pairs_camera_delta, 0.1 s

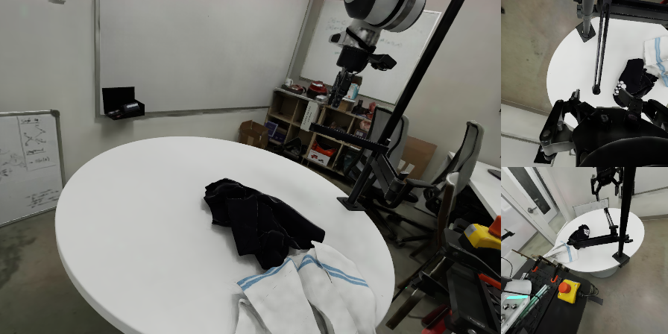R 248 -184 747, -28 86 41, -19 37 -91, 84. Camera 387, 26 -87 -41

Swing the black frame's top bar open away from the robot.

position x=+9 y=-21 z=-21 rotation rx=-0.9 ry=+2.3 rz=-0.9 grip=-1
